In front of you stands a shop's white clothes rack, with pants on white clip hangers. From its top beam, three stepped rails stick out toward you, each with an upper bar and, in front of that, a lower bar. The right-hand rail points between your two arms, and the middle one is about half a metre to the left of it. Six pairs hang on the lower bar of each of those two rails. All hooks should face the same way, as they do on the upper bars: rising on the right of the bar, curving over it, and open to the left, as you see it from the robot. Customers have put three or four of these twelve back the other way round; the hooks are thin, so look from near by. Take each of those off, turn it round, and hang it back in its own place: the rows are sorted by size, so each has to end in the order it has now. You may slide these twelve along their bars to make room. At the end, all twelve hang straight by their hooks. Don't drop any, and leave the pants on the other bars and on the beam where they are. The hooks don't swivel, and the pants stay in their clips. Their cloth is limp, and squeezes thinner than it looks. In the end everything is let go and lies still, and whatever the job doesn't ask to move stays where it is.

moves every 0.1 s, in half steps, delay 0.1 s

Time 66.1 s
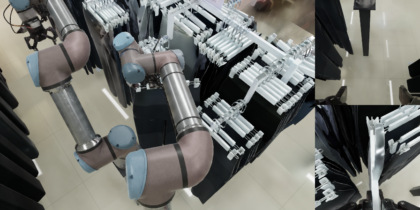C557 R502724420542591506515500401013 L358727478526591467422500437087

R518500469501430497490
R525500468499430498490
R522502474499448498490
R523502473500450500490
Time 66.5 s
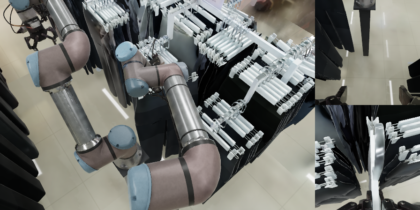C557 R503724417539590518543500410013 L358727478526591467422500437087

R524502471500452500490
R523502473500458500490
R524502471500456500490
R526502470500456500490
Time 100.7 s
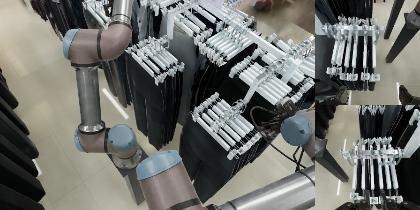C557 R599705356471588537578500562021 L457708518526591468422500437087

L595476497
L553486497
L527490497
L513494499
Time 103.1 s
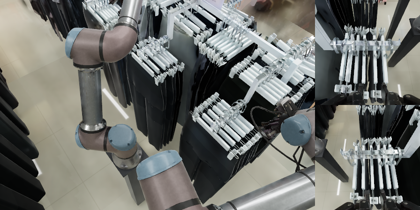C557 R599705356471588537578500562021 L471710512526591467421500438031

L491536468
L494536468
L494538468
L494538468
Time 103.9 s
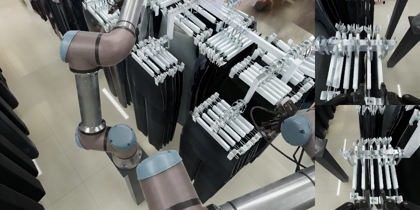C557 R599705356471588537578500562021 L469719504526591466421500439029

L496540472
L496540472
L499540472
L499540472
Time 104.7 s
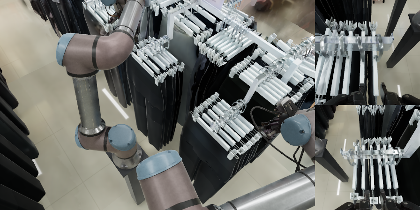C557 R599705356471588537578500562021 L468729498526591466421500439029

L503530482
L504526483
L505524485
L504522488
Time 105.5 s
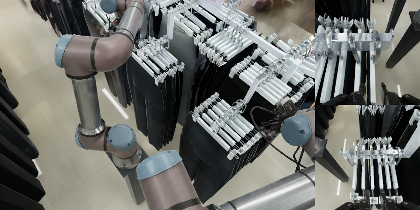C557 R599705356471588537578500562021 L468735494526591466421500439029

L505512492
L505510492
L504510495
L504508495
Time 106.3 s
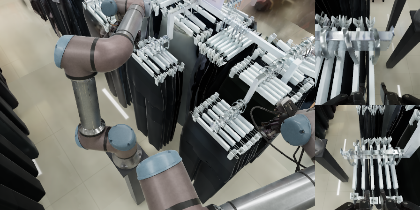C557 R599705356471588537578500562021 L468738493526591466421500439029

L502506496
L502506496
L502506496
L502506496
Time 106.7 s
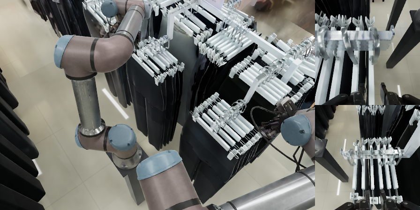C557 R599705356471588537578500562021 L468739492526591466421500439029

L504506495
L505506497
L503504498
L503504498
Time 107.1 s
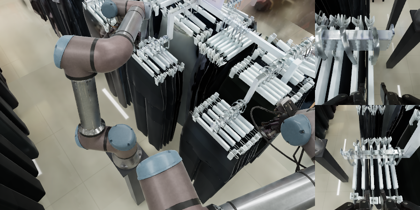C557 R599705356471588537578500562021 L468740492526591466421500439029

hold
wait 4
L505508497
L507516496
L507516496
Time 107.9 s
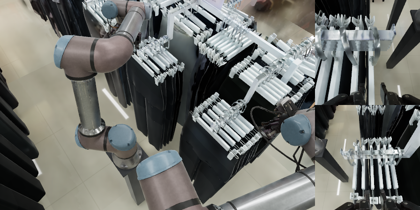C557 R599705356471588537578500562021 L469740491526591466421500439029

L507520493
L507522493
L506524491
L506524491
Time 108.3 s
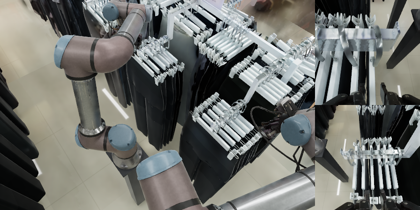C557 R599705356471588537578500562021 L470743490526591466421500439029

L505524492
L505522492
L504518495
L504516495
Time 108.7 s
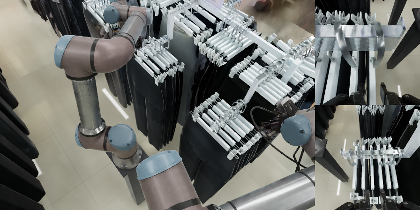C557 R599705356471588537578500562021 L471746489526591466421500439029

L504514495
L504514495
L504512495
L502512496
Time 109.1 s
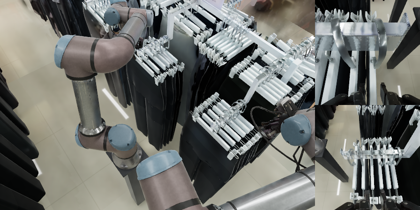C557 R599705356471588537578500562021 L471747489526591466421500439029

L502512496
L502510496
L502510496
L501508497
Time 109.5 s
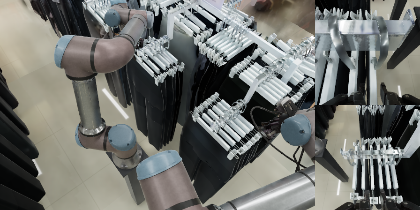C557 R599705356471588537578500562021 L472749488526591466421500439029

L501508497
L501508497
L501508497
L501508497
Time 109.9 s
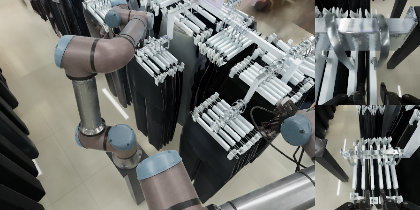C557 R599705356471588537578500562021 L472750488526591466421500439029

L501508497
L501508497
L501508497
L502506499
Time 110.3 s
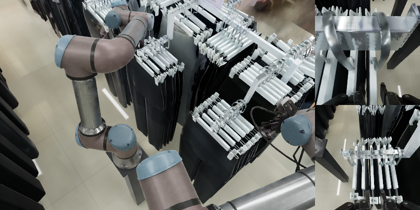C557 R599705356471588537578500562021 L472751488526591466421500439029

L502504499
hold
hold
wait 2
L500500500500500500471
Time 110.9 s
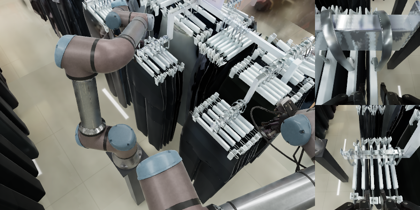C557 R599705356471588537578500562021 L472751487526591466421500439029

L500500500500500500471
L500500500500500500471
hold
L500500500500500500487
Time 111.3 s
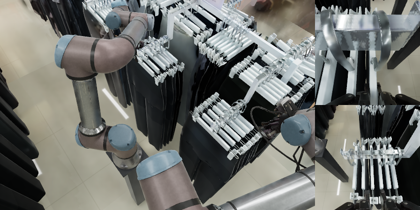C557 R599705356471588537578500562021 L472751487526591466421500439013

L500500500500500500487
L500500500500500500487
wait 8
L497492502
L496482505
L490468511
L486456519
L484450520
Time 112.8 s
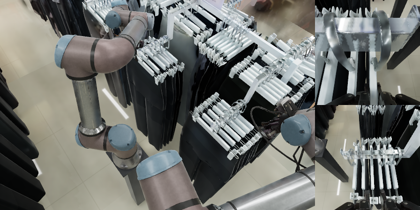C557 R599705356471588537578500562021 L472750488526591466421500439013

L485450517
L488454515
L489456512
L492468510
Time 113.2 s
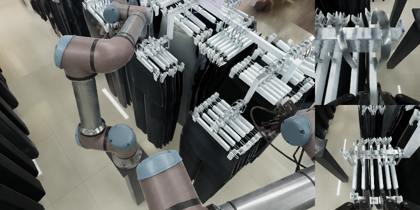C557 R599705356471588537578500562021 L471744490526591467421500439013

L494478506
L496488505
L497494502
L497498502
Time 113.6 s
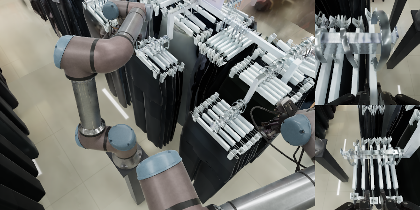C557 R599705356471588537578500562021 L470741490526591467421500439013

hold
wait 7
L494498509
L486496519
L479494527
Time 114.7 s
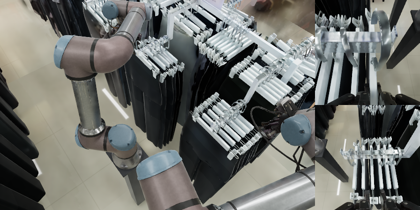C557 R599705356471588537578500562021 L470740491526591466421500439013

L475494535
L473494536
L472494539
L471492540
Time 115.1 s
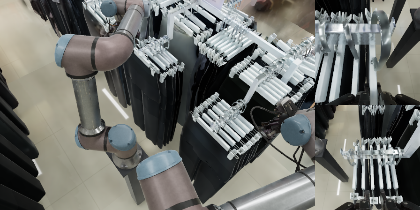C557 R599705356471588537578500562021 L467740495526591466421500439013

L477494531
L473496517500494500490
L467498504500486500490
L462498493500480500490
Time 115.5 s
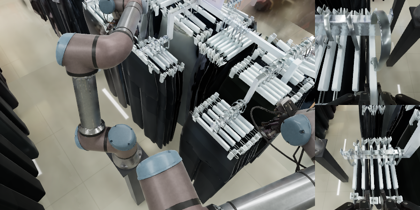C557 R599705356471588537578500562021 L464739498526591467421500438013

L463500490500478500490
L463498486500476500490
L460498482502476499490
L459498481502474499490
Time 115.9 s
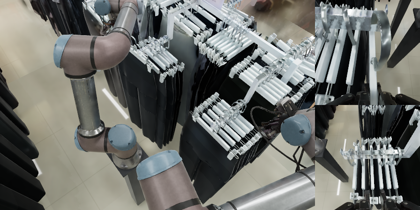C557 R599705356471588537578500562021 L459739498529591469427500432013

L458498479502472499490
L460498478500472500490
L460498478500472500490
L458496479500472500490
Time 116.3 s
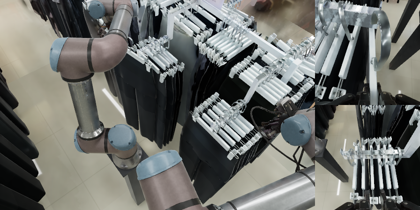C557 R599705356471588537578500562021 L454739495532591472435500424013

L458496479500470500490
L457496480500470500490
L459498481500472500490
L459498481500472500490
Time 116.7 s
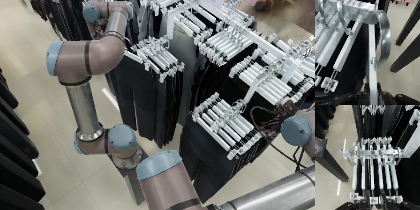C557 R599705356471588537578500562021 L449739493535591476444500417013

L458498479502470499490
L458498479502470499490
L457498480502468499490
L463498483500474500490
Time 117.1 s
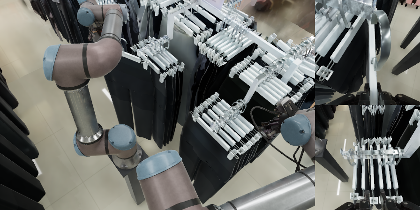C557 R599705356471588537578500562021 L444739491538591481455500411013

L463498483500472500490
L462498481500472500490
L461498480500470500490
L458498479500468500490
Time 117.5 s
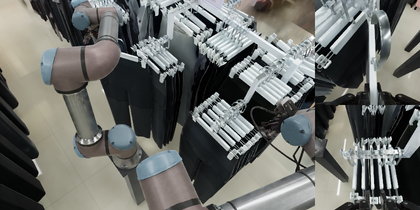C557 R599705356471588537578500562021 L439739489540591485465500406013

L468498483502474499490
L466498484502472499490
L466498484502472499490
L463498483500468500490
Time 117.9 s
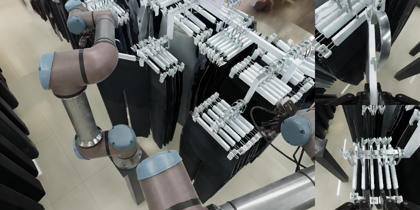C557 R599705356471588537578500562021 L435739486541591490477500403013

L460498482500468500490
L460498482500464500490
L459498481500462500490
L458498482502460499490
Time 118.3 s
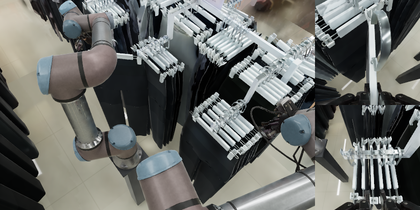C557 R599705356471588537578500562021 L430739484542591496490500400013

L466498484502466499490
L466496484502464499490
L466494484500460500490
L466492484500460500490
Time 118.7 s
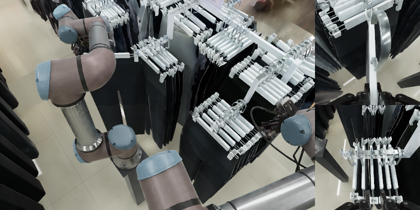C557 R599705356471588537578500562021 L425739482542591502505500400013

L463490483500452500490
L460488482502446499490
L468490487502456499490
L471488488502452499490
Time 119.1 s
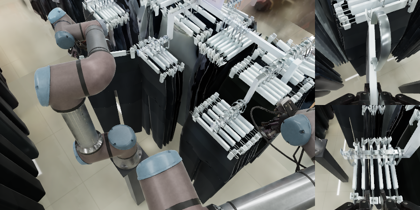C557 R599705356471588537578500562021 L421738481541591510524500403013

L471486488501448497490
L474486488499442498490
L476486489500436500490
L480486491500432500490
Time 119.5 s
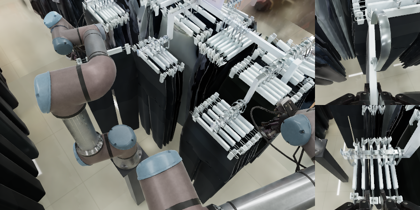C557 R599705356471588537578500562021 L418737479538590519544500410013

L486488492500430500490
L492488495502430499490
L498490497502430499490
L505492497502432499490
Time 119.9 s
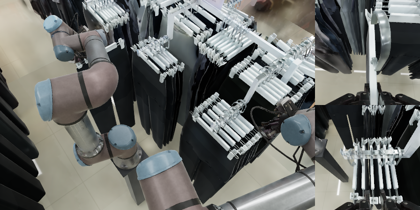C557 R599705356471588537578500562021 L415736478531591529568500427013

L511492498502432499490
L519494497502432499490
L525494498502432499490
L534494497502434499490
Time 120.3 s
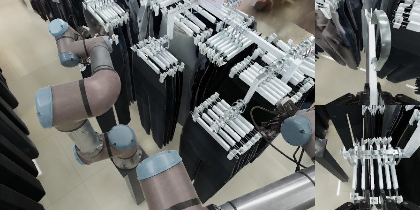C557 R599705356471588537578500562021 L416735478522590537586500449013

L539494499502436499490
L534494497503448501490
L538494497503452501490
L540496496503456501490
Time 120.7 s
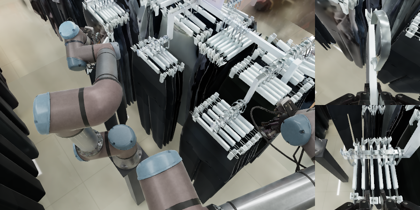C557 R599705356471588537578500562021 L420734478512590541596500473013

L543496497502456499490
L547498496502458499490
L547498496500460500490
L549498495500462500490
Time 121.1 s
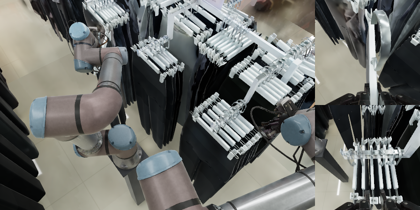C557 R599705356471588537578500562021 L425734477504590543600500491013

L546498494500464500490
L547498492500466500490
L547498492502468499490
L548500491503470501490
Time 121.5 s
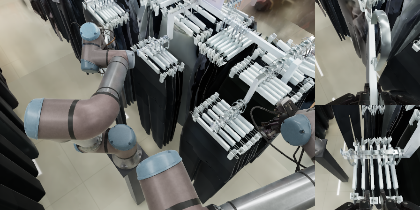C557 R599705356471588537578500562021 L431734477498590543600500506013

L548500491503470501490
L546500490501472502490
L546500490500474500490
L545500488500476500490
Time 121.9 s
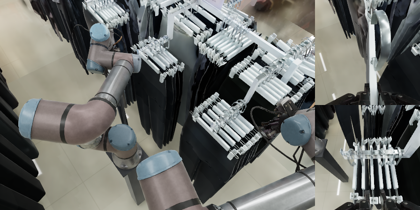C557 R599705356471588537578500562021 L436734476492590543598500518013

L546500487500476500490
L546500487500476500490
L548500486500476500490
L548500486500478500490
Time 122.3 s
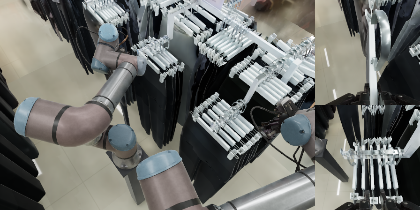C557 R599705356471588537578500562021 L442734475488590542596500528013

L547500484500478500490
L546500483503480501490
L545500481503482501490
L545500481503482501490
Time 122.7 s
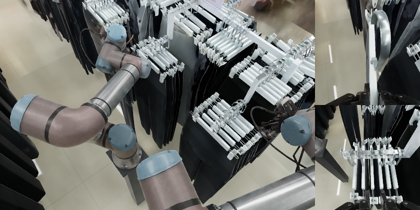C557 R599705356471588537578500562021 L447734473484590541593500537013

L547500480500484500490
L545500478500484500490
L545500478500484500490
L547498480500482500490
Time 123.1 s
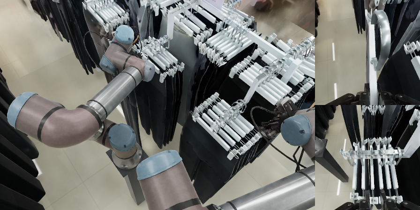C557 R599705356471588537578500562021 L453734470481590539590500544013

L545496478500484500490
L544496477500486500490
L543498475502488499490
L542498473503490501490
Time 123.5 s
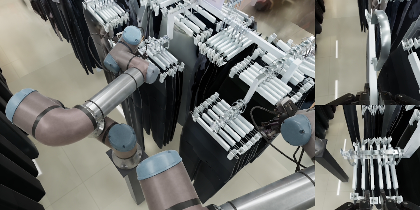C557 R599705356471588537578500562021 L458734468478590538587500550013

L542498473503490501490
L542500473501490502490
L541502472500490500490
L539500473500490500490
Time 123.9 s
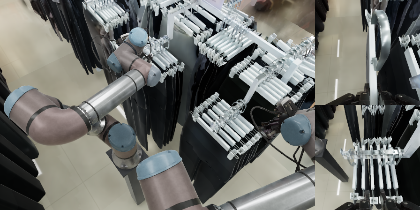C557 R599705356471588537578500562021 L463734465476590537585500553013

L539502473500492500490
L539504473502494499490
L538506471502494499490
L538508471
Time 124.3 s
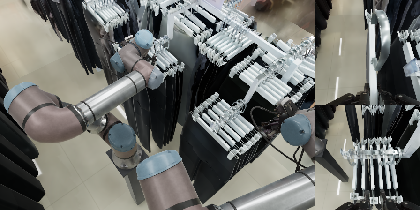C557 R599705356471588537578500562021 L468734461475590536583500556013

L536512468500494500490
L536512468
L536514468
L536514468500496500490
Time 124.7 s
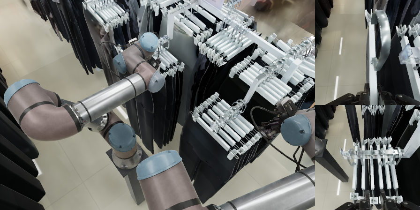C557 R599705356471588537578500562021 L472735458475590536581500558013

L536512468
L536512468501496502490
L536510468
L536510468501496502490
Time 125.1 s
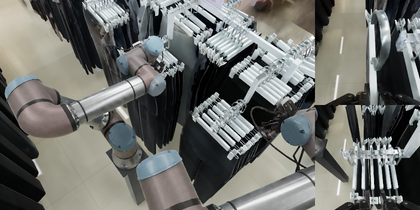C557 R599705356471588537578500562021 L477737454474590536581500559013

L536510468
L535510466500496500490
L531508471
L531506485
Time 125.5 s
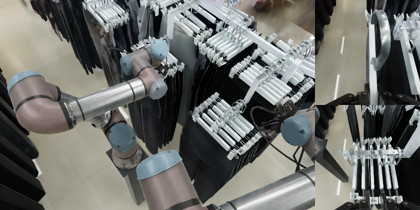C557 R599705356471588537578500562021 L481738450473589535580500561013

L532504501
L536504515
L538500526
L540500529
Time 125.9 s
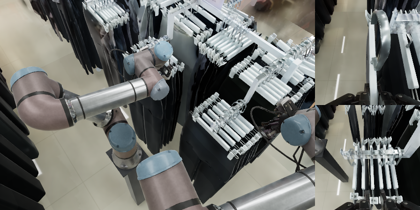C557 R599705356471588537578500562021 L485739450472590535579500561013

L539500532
L537500533
L530500528
L525500529
